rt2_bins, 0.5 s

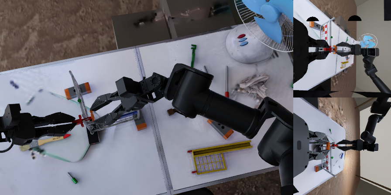R 465 81 164, 3 84 -55, 100 -4 0, 36. L 464 165 172, -1 -85 -52, -100 1 1, 13. Camera 150 21 1112, 32 -11 -94, -33 -94 0

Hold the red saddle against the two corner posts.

0 129 121 127 130 127 129 255 128 128 128 128 128 128 255
